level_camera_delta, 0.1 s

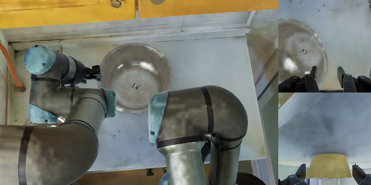R 238 1440 398, 48 50 72, -83 0 55, 88. L -152 1326 524, 32 93 20, -94 34 -7, 44. Camera 1465, 0 94 34, 100 0 0

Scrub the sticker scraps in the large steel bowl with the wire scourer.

R508505510500500500500 L500500500500500500499
